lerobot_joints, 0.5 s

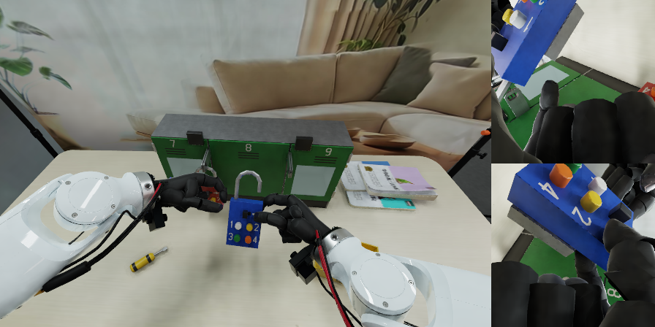R joints -46 -31 3 -115 50 -5 -35, 418 -32 212, 23 95 22, -79 5 62, 22, tips -4 -138 189, -4 -166 189, -20 -127 109, -5 -129 101, 11 -124 92. L joints 67 -46 -55 -105 -6 17 -32, 428 50 221, -28 -93 -25, 78 -7 -62, 45, tips -33 107 192, -32 161 188, -34 122 110, -15 126 105, -3 128 97. Camera 161 -12 613, 71 1 -70, 0 -100 -1
{"right_j1.pos": -46.0, "right_j2.pos": -30.8, "right_j3.pos": 2.9, "right_j4.pos": -115.4, "right_j5.pos": 49.5, "right_j6.pos": -4.8, "right_j7.pos": -35.4, "right_grip.pos": 22, "right_thumb_x.pos": -4.3, "right_thumb_y.pos": -137.6, "right_thumb_z.pos": 189.0, "right_index_x.pos": -3.7, "right_index_y.pos": -166.0, "right_index_z.pos": 188.6, "right_middle_x.pos": -19.8, "right_middle_y.pos": -126.9, "right_middle_z.pos": 109.2, "right_ring_x.pos": -4.9, "right_ring_y.pos": -128.9, "right_ring_z.pos": 101.0, "right_little_x.pos": 11.0, "right_little_y.pos": -124.3, "right_little_z.pos": 92.3, "left_j1.pos": 67.0, "left_j2.pos": -46.0, "left_j3.pos": -55.4, "left_j4.pos": -105.2, "left_j5.pos": -5.6, "left_j6.pos": 17.5, "left_j7.pos": -31.7, "left_grip.pos": 47, "left_thumb_x.pos": -32.9, "left_thumb_y.pos": 107.4, "left_thumb_z.pos": 192.2, "left_index_x.pos": -31.6, "left_index_y.pos": 161.2, "left_index_z.pos": 188.4, "left_middle_x.pos": -33.5, "left_middle_y.pos": 122.3, "left_middle_z.pos": 109.9, "left_ring_x.pos": -14.7, "left_ring_y.pos": 126.0, "left_ring_z.pos": 104.5, "left_little_x.pos": -2.8, "left_little_y.pos": 128.1, "left_little_z.pos": 97.1}

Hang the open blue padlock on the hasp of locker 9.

{"right_j1.pos": -38.4, "right_j2.pos": -26.7, "right_j3.pos": 2.7, "right_j4.pos": -119.1, "right_j5.pos": 43.5, "right_j6.pos": 10.3, "right_j7.pos": -29.2, "right_grip.pos": 0, "right_thumb_x.pos": -4.3, "right_thumb_y.pos": -137.7, "right_thumb_z.pos": 189.0, "right_index_x.pos": -3.7, "right_index_y.pos": -166.0, "right_index_z.pos": 188.6, "right_middle_x.pos": -19.8, "right_middle_y.pos": -126.9, "right_middle_z.pos": 109.2, "right_ring_x.pos": -4.9, "right_ring_y.pos": -128.9, "right_ring_z.pos": 101.0, "right_little_x.pos": 11.0, "right_little_y.pos": -124.3, "right_little_z.pos": 92.2, "left_j1.pos": 69.0, "left_j2.pos": -42.8, "left_j3.pos": -57.8, "left_j4.pos": -106.1, "left_j5.pos": -7.6, "left_j6.pos": 15.9, "left_j7.pos": -32.4, "left_grip.pos": 50, "left_thumb_x.pos": -32.5, "left_thumb_y.pos": 107.8, "left_thumb_z.pos": 192.2, "left_index_x.pos": -31.4, "left_index_y.pos": 160.9, "left_index_z.pos": 188.2, "left_middle_x.pos": -33.6, "left_middle_y.pos": 122.3, "left_middle_z.pos": 109.8, "left_ring_x.pos": -14.8, "left_ring_y.pos": 126.0, "left_ring_z.pos": 104.5, "left_little_x.pos": -2.8, "left_little_y.pos": 128.1, "left_little_z.pos": 97.1}
